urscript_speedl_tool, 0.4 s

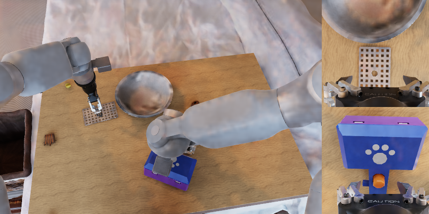R 57 796 348, 14 93 34, -93 0 36, 75. L -239 836 527, 4 100 4, 31 2 -95, 101. Camera 977, 0 85 53, 100 0 0

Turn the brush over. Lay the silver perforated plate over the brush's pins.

speedl(in_tool([0.002, 0.000, 0.001, 0.00, 0.00, 0.00]), a=5) # right
rq_move(64) # right
speedl(in_tool([-0.017, -0.017, 0.009, -0.04, -0.09, 0.02]), a=5) # left
rq_move(0) # left
